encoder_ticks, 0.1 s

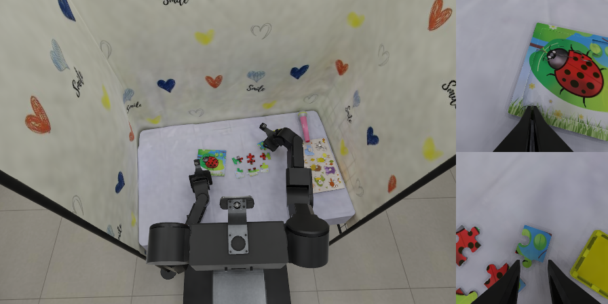R joints -39 9 0 -56 -15 55 72, 569 -184 42, 30 36 -88, 75 -66 -1, 30. L joints 2 -6 -22 100 1 33 -56, 427 158 17, 71 9 -69, 16 -99 2, 3. Camera -158 18 1271, 49 0 -87, -4 -100 -2
1605,2151,2047,1411,1875,2669,2862,30,2076,1981,1796,3191,2064,2419,1415,3

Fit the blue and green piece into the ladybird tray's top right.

1596,2147,2061,1435,1901,2666,2831,57,2072,1971,1799,3190,2058,2420,1413,2
